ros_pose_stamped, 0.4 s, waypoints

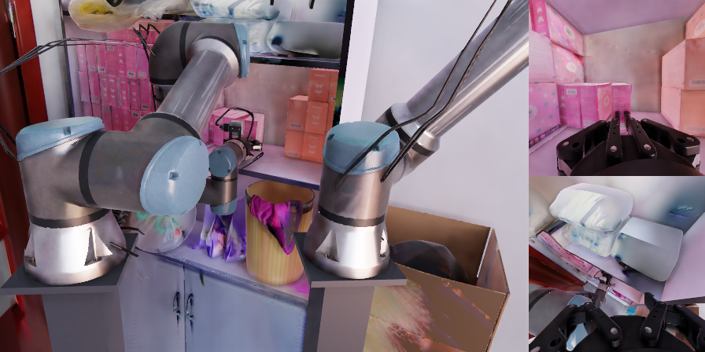R 377 -163 450, 52 1 -85, -2 -100 -3, 88. L 669 -98 44, 95 -31 -6, -31 -95 0, 13. Camera -564 -3 373, 93 -12 -35, -11 -99 5
right_pose: {position: {x: 0.3769, y: -0.1633, z: 0.4496}, orientation: {x: -0.963, y: 0.012, z: -0.270, w: 0.010}}
right_gripper: {position: 0.0876}
left_pose: {position: {x: 0.6694, y: -0.0985, z: 0.0436}, orientation: {x: 0.718, y: -0.114, z: 0.678, w: 0.108}}
left_gripper: {position: 0.0132}

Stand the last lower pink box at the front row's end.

left_pose: {position: {x: 0.6773, y: -0.1016, z: 0.0507}, orientation: {x: 0.717, y: -0.118, z: 0.678, w: 0.112}}
left_gripper: {position: 0.0592}
